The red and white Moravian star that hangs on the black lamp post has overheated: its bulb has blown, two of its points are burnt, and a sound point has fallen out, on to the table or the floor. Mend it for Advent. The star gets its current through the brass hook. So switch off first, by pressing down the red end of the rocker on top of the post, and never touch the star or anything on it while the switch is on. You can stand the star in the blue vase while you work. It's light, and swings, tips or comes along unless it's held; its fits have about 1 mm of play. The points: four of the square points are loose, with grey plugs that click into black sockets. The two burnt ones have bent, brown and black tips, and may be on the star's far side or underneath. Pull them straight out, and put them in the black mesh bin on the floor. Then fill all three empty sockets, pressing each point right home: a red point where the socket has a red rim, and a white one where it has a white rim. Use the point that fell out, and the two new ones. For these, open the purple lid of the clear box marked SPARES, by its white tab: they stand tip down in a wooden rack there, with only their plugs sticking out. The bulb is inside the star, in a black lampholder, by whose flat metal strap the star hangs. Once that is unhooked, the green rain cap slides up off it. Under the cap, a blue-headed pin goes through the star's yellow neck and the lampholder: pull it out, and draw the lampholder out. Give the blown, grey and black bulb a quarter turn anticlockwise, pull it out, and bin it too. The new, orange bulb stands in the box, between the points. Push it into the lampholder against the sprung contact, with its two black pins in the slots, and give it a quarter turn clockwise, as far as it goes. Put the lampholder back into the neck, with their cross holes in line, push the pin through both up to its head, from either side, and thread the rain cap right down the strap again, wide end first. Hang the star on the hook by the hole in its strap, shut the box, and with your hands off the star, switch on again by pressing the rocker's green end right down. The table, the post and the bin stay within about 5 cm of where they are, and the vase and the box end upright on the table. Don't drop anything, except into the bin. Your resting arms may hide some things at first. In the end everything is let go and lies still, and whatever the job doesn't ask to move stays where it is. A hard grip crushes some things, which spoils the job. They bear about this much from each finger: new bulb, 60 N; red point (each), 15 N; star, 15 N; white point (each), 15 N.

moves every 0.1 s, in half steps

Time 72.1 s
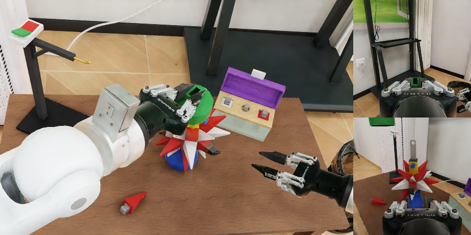C551 R572667358422536552556500583036e684608256 L528612363563524574576500435018e411594248

L461550475
L459556489500504500490
L458562495
L470540499
L474538499
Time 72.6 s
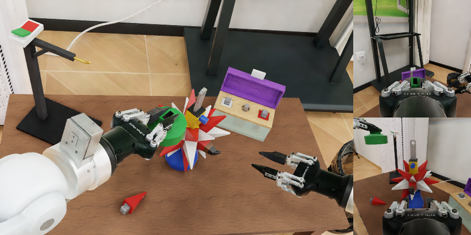C551 R572667358422536552556500583036e684608256 L519625360565525572575500433018e409583241

L470544500
L460562501500502500490
L474538501
L473538509
L473544511
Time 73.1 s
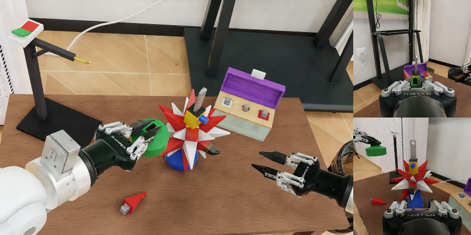C551 R572667358422536552556500583036e684608256 L513636360566525571574500432018e409582241

L464562514
L479536510
L480536516502502500490
L481542524
L468560531
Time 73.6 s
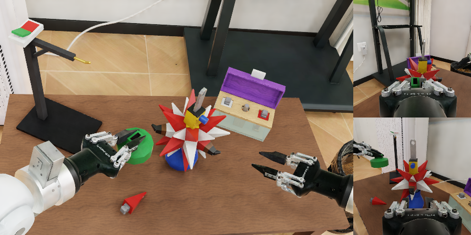C551 R572667358422536552556500583036e684608256 L507649363566525571573500431018e410589242

L482534520
L483534524
L486540533
L479554542
L484528530
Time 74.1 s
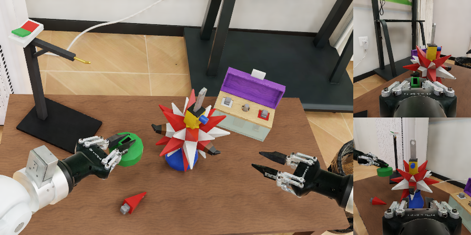C551 R572667358422536552556500583036e684608256 L502663370566525571573499432018e412601246

L486526533e513544508
L487534541e521558512
L480550550
L484528536
L486526535504500500490
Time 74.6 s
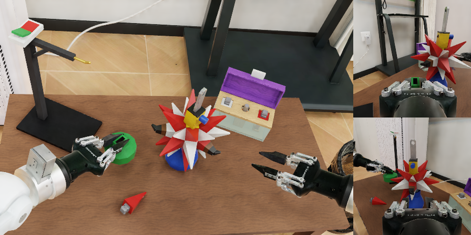C551 R572667358422536552556500583036e684608256 L499674377566525570573500431018e417612249

L488538537
L485546539
L488542531
L493538523
L496534516
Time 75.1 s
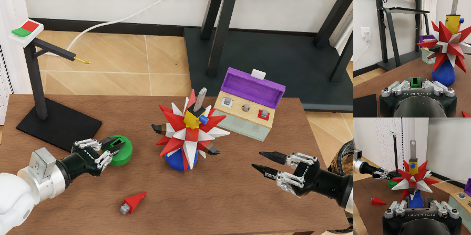C551 R572667358422536552556500583036e684608256 L497685382567525570572500431018e421621253

L496518514
L497510510
L499508510
L501510508
L501506508
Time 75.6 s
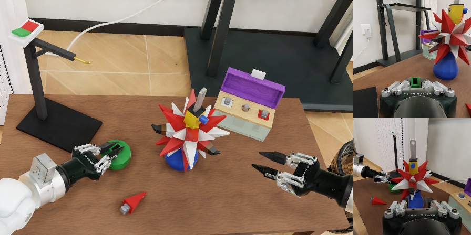C551 R572667358422536552556500583036e684608256 L497692383566525570573500431018e424625255

L501504508
L501504508
L501504506
L501500506
L501494506
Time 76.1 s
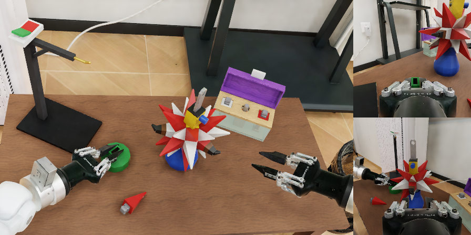C551 R572667358422536552556500583036e684608256 L496695383566525570573500431018e425626255

L501490506
L501490506
L501490506
L501492506
L501494506
L500496504
L498496504
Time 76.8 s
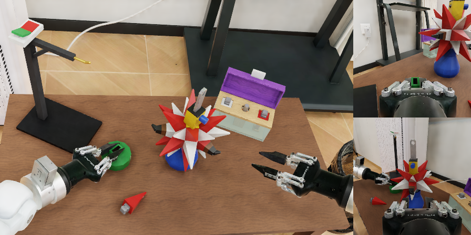C551 R572667358422536552556500583036e684608256 L497694384567524570573501431018e425627256

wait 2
L500504500
L500508500
L500512500
L502512498
L502514498
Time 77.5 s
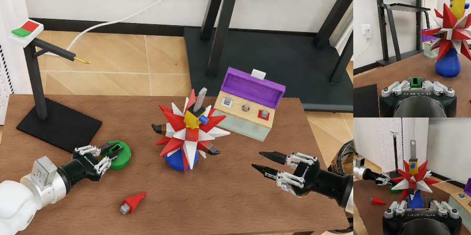C551 R572667358422536552556500583036e684608256 L497695384567523571573501431018e426627256

L500500500
L500500500500500500490
hold
hold
hold
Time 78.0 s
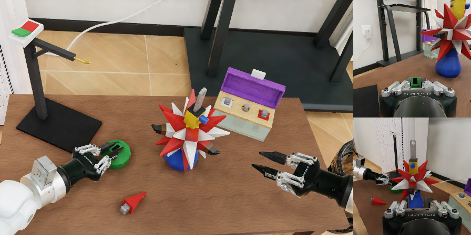C551 R572667358422536552556500583036e684608256 L496695385567523571573501431018e426627256

hold
L502502498500500500523
L502502498500500500523
L500502498500500500520
L500502498500500500506
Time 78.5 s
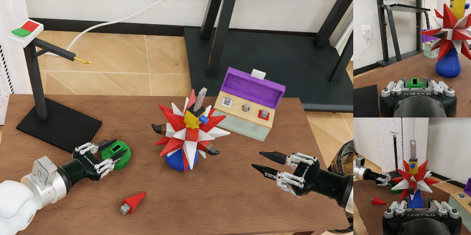C551 R572667358422536552556500583036e684608256 L497695385567523571573501431039e426628256

hold
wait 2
L484486478498500500505
L471470458498500502505
L461464451
L484476444495500505500
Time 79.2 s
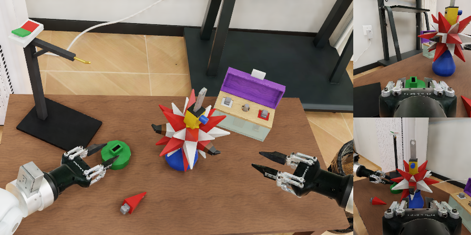C551 R572667358422536552556500583036e684608256 L492691378566524571573501431044e421621251

L502492432489500509500
L515496427487502509500
L519500426487502511500
L519502424487502511500
L521502424487502511500
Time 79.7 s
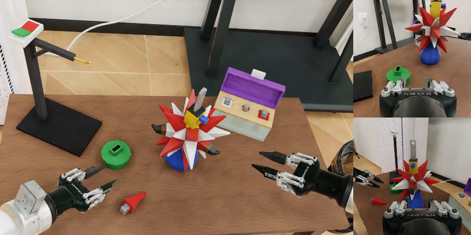C551 R572667358422536552556500583036e684608256 L493691362563538568573501432044e414607244

L521506424485502510500
L522504430487502511500
L519504440489502509500
L516502451491502505500
L517508472493500505500
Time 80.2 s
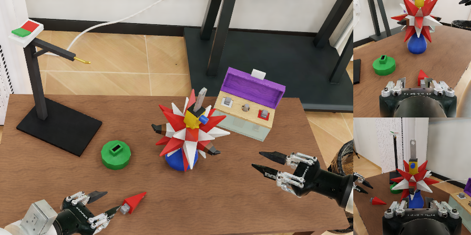C551 R572667358422536552556500583036e684608256 L496693347559550563573500431044e412597241

L520514488493500505500
L523512495
L516508498e507520495
L512510499498500502500
L510510499
